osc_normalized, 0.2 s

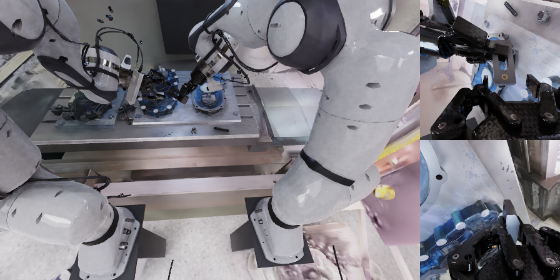R 538 58 144, -13 66 -74, -78 39 49, 21. L 552 126 173, 24 -81 -54, -29 47 -83, 65. Camera -112 -10 683, 58 -8 -81, -8 -100 5

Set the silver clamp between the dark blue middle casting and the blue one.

[0.000, 0.000, 0.000, 0.000, 0.000, 0.000, 1.00, 0.010, -0.059, -0.039, -0.007, 0.002, -0.004, -0.50]
